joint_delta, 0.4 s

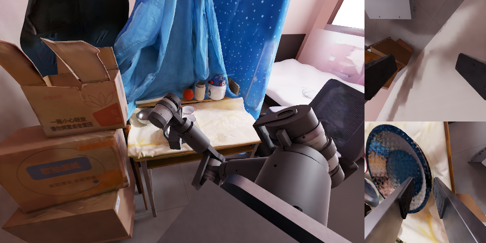R joints 137 -92 70 93 -10 -132 -28, 476 -465 51, 18 -31 -93, -55 75 -36, 28. L joints -60 19 153 112 30 137 103, 327 483 331, 26 -4 -96, -3 100 -5, 86. Torso joints 467. Base. Head -51 37. Camera 120 -57 591, 50 -61 -62, -76 -65 2

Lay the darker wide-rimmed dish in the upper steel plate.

R520494520487507489483501 B500500500 E501500
